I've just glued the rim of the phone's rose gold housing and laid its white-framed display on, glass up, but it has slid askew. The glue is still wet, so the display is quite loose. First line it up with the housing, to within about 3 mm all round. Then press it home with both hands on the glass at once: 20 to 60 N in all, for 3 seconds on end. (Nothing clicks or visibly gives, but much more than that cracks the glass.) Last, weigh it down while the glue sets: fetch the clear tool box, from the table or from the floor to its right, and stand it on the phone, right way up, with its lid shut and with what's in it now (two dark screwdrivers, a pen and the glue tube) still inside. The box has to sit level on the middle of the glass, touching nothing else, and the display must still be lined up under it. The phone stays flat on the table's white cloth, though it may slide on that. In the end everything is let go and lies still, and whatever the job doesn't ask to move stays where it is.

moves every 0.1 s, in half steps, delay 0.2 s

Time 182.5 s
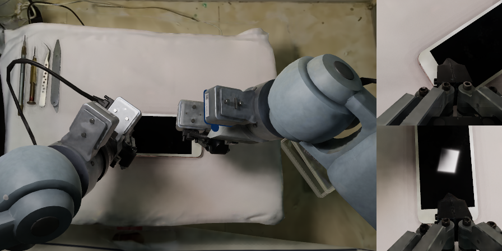C579 R504671269458591500500500600000e601593204 L486669270527589537582499443000e384574215

R512514501 L493510491
R514514501 L493512489
R514514501 L492514485e499488508
R510510499 L492514485e499484512
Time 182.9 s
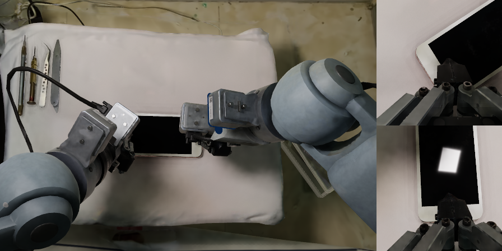C579 R506673269457590500500500600000e601594203 L485670270527589537582499442000e384571217

R512512499 L490518481
R516516498e497510486 L488520479
R520518500e496510484 L485524475
R518520498 L483526474
